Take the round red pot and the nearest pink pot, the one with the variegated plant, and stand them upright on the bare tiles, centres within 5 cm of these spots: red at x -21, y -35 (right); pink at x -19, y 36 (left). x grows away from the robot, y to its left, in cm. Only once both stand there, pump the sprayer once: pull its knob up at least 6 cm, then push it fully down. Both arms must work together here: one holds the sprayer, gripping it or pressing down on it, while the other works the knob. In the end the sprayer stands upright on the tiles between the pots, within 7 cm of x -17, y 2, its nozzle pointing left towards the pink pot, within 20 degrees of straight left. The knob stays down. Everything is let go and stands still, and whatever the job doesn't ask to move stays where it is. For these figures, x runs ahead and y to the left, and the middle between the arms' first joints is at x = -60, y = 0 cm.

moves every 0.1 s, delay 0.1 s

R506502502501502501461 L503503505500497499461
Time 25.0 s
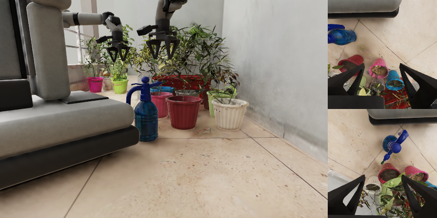C513 R498497456500600500434500575090e493441372 L440499516500600496432503573090e356442520

R514502505503504501461 L507504510500494498461
R525507508504507502475 L512510519499488497475
R532509511506508503495e503498510 L515512524499485495500e504499501
R534510512506509504500e503498512 L515514524498484495500e504498500
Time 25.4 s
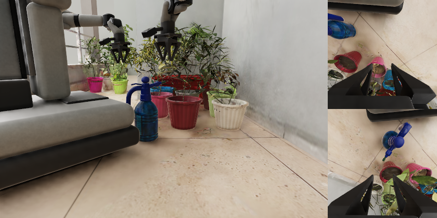C513 R506500459497600505441494580049e493443374 L444503522505600494422507562049e357443520

R535506512506509503500 L515510524499485496500
R527502514506507502500 L514504521500489496500
R525506512506506503500 L513507518500489496500
R528511512506507504500 L514511520499487495500
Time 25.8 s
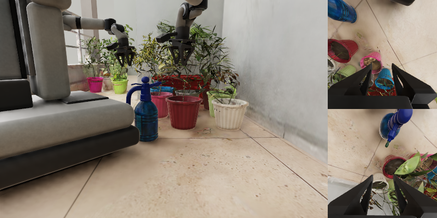C513 R518503462494599511449487585050e494445378 L449506530510599495413512548050e359445520

R525510509505507503500e502508513 L511510518499489496500
R522512512505506503500e502509515 L512510518499489496500
R525514515506506502500 L515511521499487496500
R520513513505506502500 L512511518499488497500
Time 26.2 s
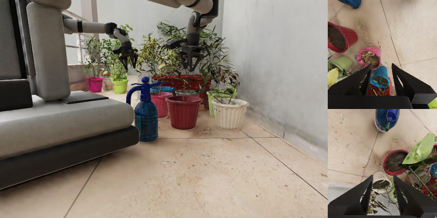C513 R529510466493598518459481589050e495450384 L454511538516599495407517531050e361449520

R513519512504505503500 L513514517499489496500
R513526513504504503500 L516516521499487495500
R510523511503503502500 L513515518499488496500
R501523510502501502500 L513520513500491497500
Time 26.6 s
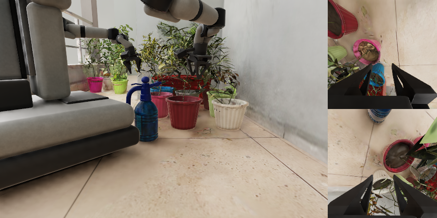C513 R535519469491597521465478591050e495457392 L458517545521598496403521515050e364455520

R499524512 L516525514500491497500
R499526511 L516528515499490497500
R496525508 L513528507499495498500
R496520507 L511524503
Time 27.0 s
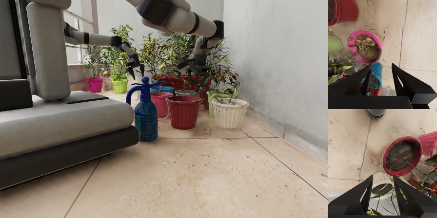C513 R534529473491597521464477591050e493463397 L463527550524597498403524504050e369462519

R499514506 L509520500
R499511505 L507516499
R499509504 L506513500
R500504503 L503508500
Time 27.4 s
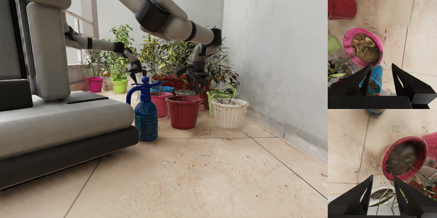C513 R534534475491597522464476590050e492467400 L466535550524597498403524504050e373466517

R500503502 L503507500
R501503502 L503506501
R500505502 L503507500
R500505502 L503506500
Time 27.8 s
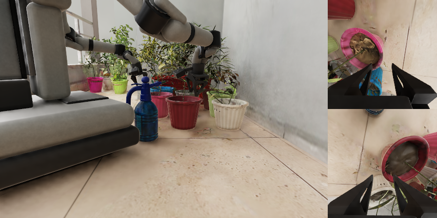C513 R534536475491597522464476590050e491468402 L467537550524597498403524504050e375467517

R500504502 L502507501
R500503502 L502507501
R500503502 L502506501
L502502501
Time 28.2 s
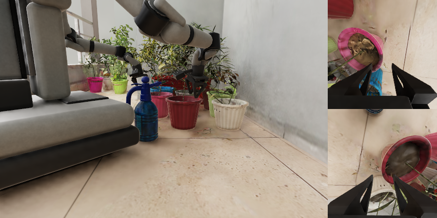C513 R533538476491597522464476590050e491468403 L467540550524597498403524504050e376468516

hold
hold
hold
hold
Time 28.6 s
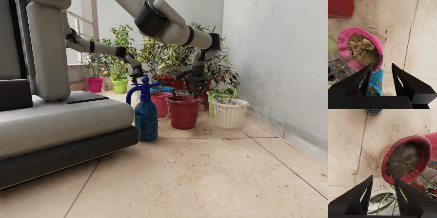C513 R533538476491597523465476590050e491469403 L468540550524597498403525504050e377469516

hold
hold
hold
R500506501 L502507500
R499513503 L504514499
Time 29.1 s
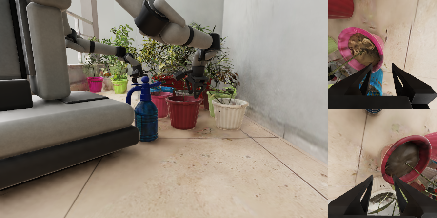C513 R534539476491597523465475590050e490469404 L468541551525597499403525504050e378469516

R497518505 L506518498
R495517506 L507517497
R496514506 L507514498
R498509505 L505509499
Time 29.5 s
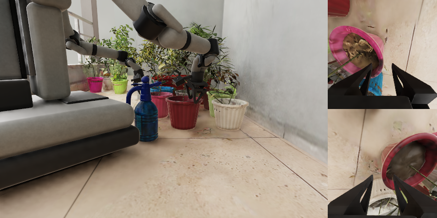C513 R533546477491597523465475590050e489470408 L470548550525597499403525504050e382472514

R498507503 L503507499
R499505503 L503506500
R500505503 L503506499
R500505503 L503506499
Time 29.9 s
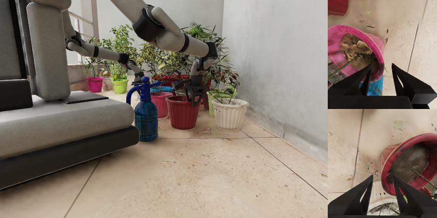C513 R533549478491597523465476590050e488471410 L471551550525597499403525504050e384473513

R500504504 L503506499
R500501503 L501503500
R500501502 L502502500
R500502502 L502503500
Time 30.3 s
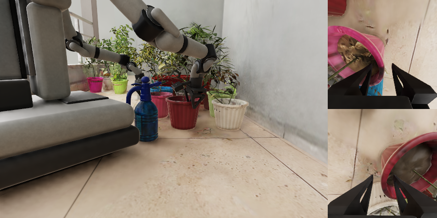C513 R532551478491597523465475590050e488471412 L471553550525597499403525504050e386474513

R500502502501501500460 L501502500500499499460
R500499502501501500460 L501500500500499499460
R502499500500501499465 L501499500500500500465
R502499500500500499485 L501499501500500500485
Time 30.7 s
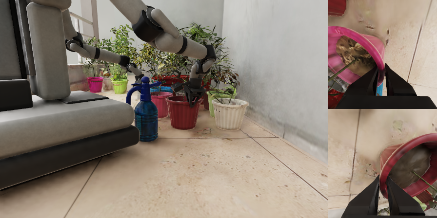C513 R532551480491596524466474590011e488471413 L472554550526597498403526504011e386474512

R500499500500499500491 L500498501500500500491
R500499500500499500491 L499499501500500500491
R500500499499500500491 L501499500500500500491
L501499500
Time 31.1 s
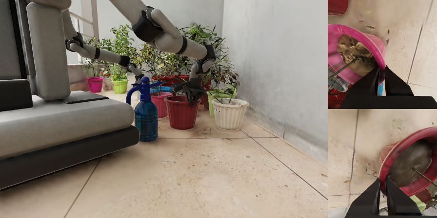C513 R532551480491597524465474590011e488472412 L472554549526597498403526504011e386474512

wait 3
R501490500 L499490500
R501479500 L500479500
R505469494 L494470502
R510463491503500499491 L493461506501499497491
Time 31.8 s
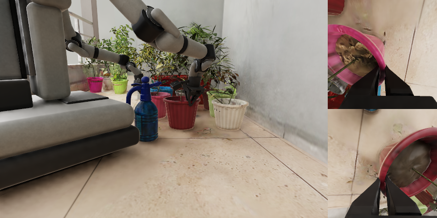C513 R530548477489597519465478591011e488471408 L467552548520598496402520504011e381473513

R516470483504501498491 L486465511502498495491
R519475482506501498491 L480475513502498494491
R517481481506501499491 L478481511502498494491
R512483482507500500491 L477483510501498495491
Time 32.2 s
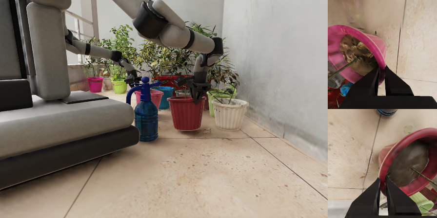C513 R536545461491598515466482592011e490470397 L453548550518598498402518502011e369468516

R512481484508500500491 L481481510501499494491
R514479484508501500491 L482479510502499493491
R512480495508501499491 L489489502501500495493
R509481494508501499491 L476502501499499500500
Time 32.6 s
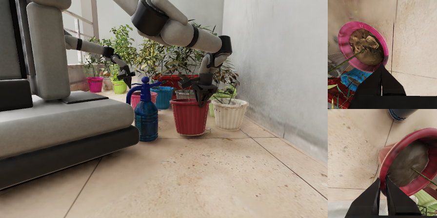C513 R538545449490598516467482592011e491470390 L447540554526597501403526502000e359463517

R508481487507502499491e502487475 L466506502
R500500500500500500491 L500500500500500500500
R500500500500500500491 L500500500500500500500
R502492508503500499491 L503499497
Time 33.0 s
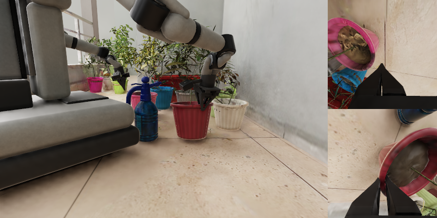C513 R538547442489599513467485593010e491468385 L442542553525597499403525501000e355461517

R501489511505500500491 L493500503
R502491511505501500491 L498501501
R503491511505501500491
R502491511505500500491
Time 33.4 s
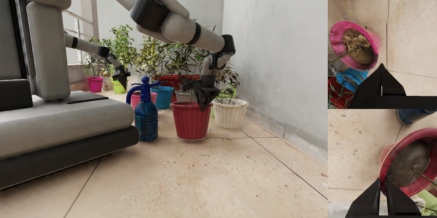C513 R538547443489598514467484593010e491468384 L441541555524597500403524501000e355461517

R502483504505501500491 L500501499499500499540
R503475495504501499491 L500501499499500499540
R502476482503502499491 L503501497500499500540
R505483469502505498491 L506500495500499500521
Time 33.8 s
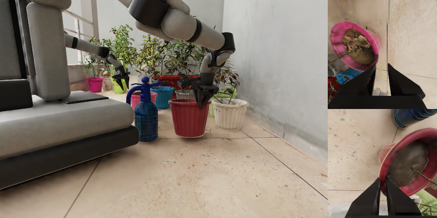C513 R536542441488598518467479592011e490466378 L441542555525597500403525500043e355461517

R504492468502505498491 L507500495500500499507
R501495469502504499491 L509502493
R500492471504505499491 L510504492
R500490472506505499491 L510506492
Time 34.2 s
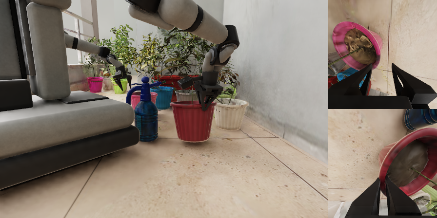C513 R535543425490598518474480595011e488460366 L444542553527596500404527500050e356462517

R502490482504503499491 L505505495500500501500
R504494478502504499491 L504507497
R502495476504505499491 L503510499
R501494474504504499491 L504512499
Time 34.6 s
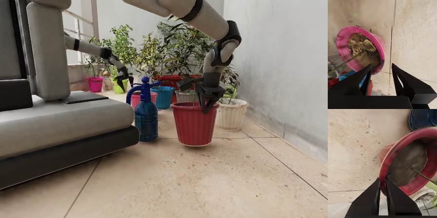C513 R534543415491597522480477595011e486455358 L446544551527596499404527500050e358464516

R503494481502502498491 L502510499
R504501492 L502511499
R504506503503501499491 L502513500
R505507505504501499491 L503513499
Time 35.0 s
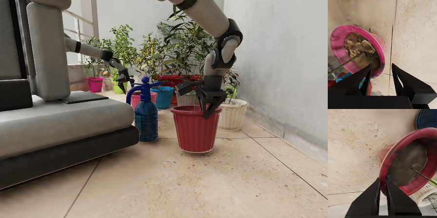C513 R534545407493598520482479596011e485451355 L447548552526597500403526499050e360467516

R505506506503501499491 L504510498
R504503507503500499491 L504508499
R504502505 L502507499
R505502502 L501506499
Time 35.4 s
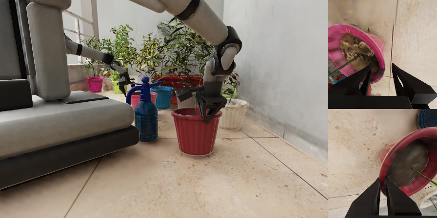C513 R535549407494597522482477596010e484455356 L448552551526597499403526499050e362469515

R504503503 L501504499
R503505503 L501504500
R501505502 L501503500
R500504502 L501502500
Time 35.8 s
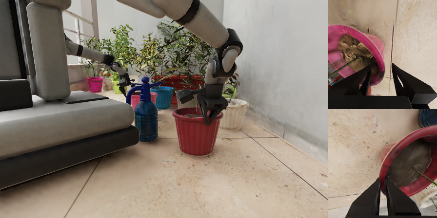C513 R536550408494597523482477596010e484458356 L448553551526597499403526499050e362470515

R500504501
R500503501501500500540 L500501500500501500460
R499502500500500500540 L500501500500501500460
R499502499500500500540 L500501500500500500465
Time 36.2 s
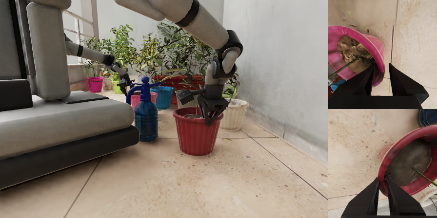C513 R536549409495597525482475595037e484459356 L448553551526597499403526499015e363470515

R497505496499500501523 L501500500501500500486
R497506495498500501510 L499500501501500500493
R497504496 L499500502500500500493
R498503496 L499501501500500500493
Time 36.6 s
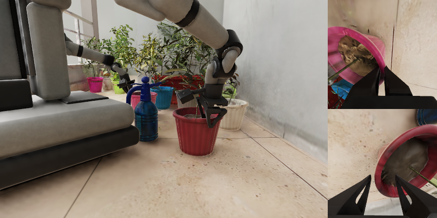C513 R536549410494597526482474595060e484459357 L449553551526596499404526500009e363470515

R499502497
R499502498
R500501498
R500501498
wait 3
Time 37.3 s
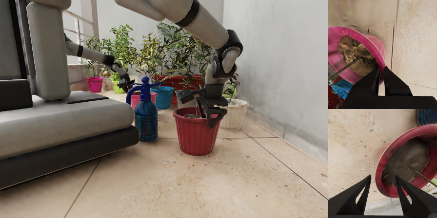C513 R536550410495597525482475595060e484459357 L448553551526597499403526500009e362470515

L500492500
L500483500
L495475502
L495467503
L488469509501499497493
L482473513502499496493
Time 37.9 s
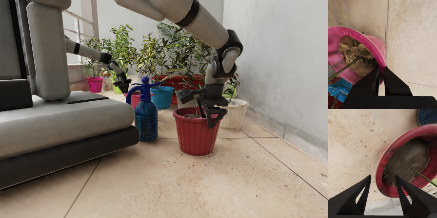C513 R536550410495597525482475595060e484459357 L440550549520598497402520500009e357465515

L491477513502499495493
L491479512501499494493
L490478511501499492493
L489477510501500493493
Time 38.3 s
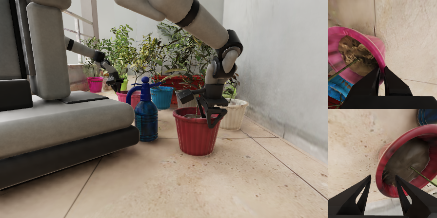C513 R536550410495597525482475595060e484459357 L428550551521598497402521498009e350459515

L483479514502500495493
L481479516502499495493
L487478513501499494493
L487479513501500494493
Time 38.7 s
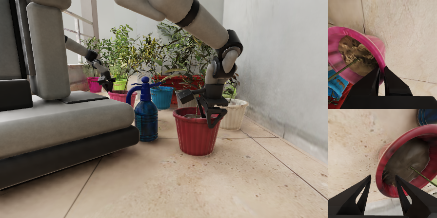C513 R536550410495597525482475595060e484459357 L414550554519598498402519498009e344452515

L485480512501500493493
L485481513501499494493
L484483515502499495493
L486485513502499495493
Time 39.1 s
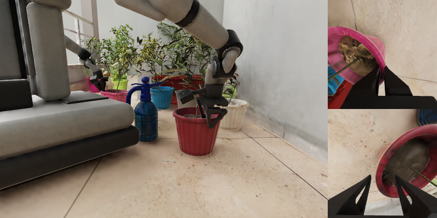C513 R536550410495597525482475595060e484459357 L402549556521598498402521498009e341446514

L488486513502499495493
L496486512502499496493
L505492512502499496493
L512495511502500495493
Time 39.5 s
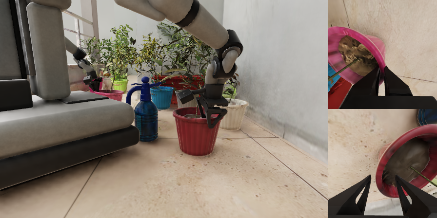C513 R536550410495597525482475595060e484459357 L395550556520598498402520497009e340444514

L514496511502500494493
L516492509502500494493
L514493508501499495493
L512494508501499496493
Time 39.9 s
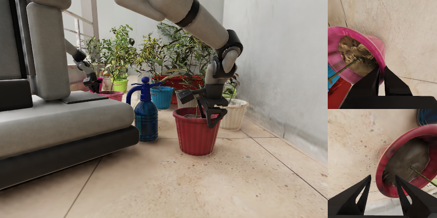C513 R536550410495597525482475595060e484459357 L395552557522598498402522498009e340446514

L512496507501499496493
L511497506501499497493
L510498505501500497493
L510499505501500497493
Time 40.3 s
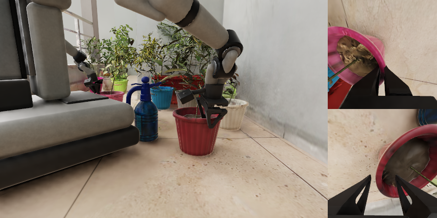C513 R536550410495597525482475595060e484459357 L396553558523597499403523498008e340447514

L509499504501499497493
L509499502500499497493
L509498503500499497540
L508497503500499497540
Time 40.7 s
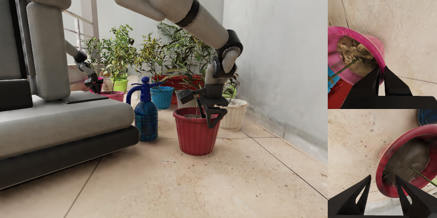C513 R536550409495597525482475595060e484459357 L398553559525597499403525499016e340448514

L505498501500499498540
L502498502500499500524
L502498501500499500511
hold
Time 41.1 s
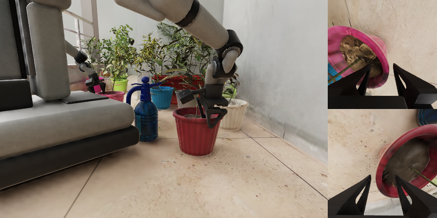C513 R536550409495597525482475595060e484459357 L399553559526597499403526499059e341449514

hold
hold
hold
hold
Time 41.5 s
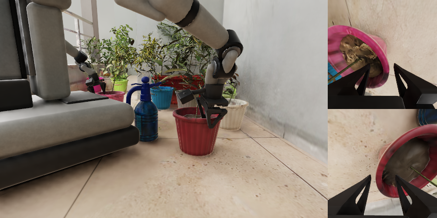C513 R536550409495597525482475595060e484458356 L399553559526597499403526498060e340448514

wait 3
R500491497 L496490501
R500482493 L493481500
R498466487 L487464501
R497455484502499498500 L484452499501501499500
